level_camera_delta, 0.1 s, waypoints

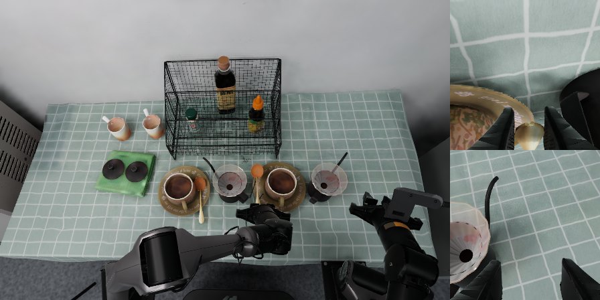R 338 679 183, 19 68 71, 97 0 -26, 36. L 59 809 197, -11 86 49, -99 -15 5, 16. Camera 873, -4 90 43, 100 5 0

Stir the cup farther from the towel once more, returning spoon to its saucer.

R502491503503501500499 L498517495505509509484
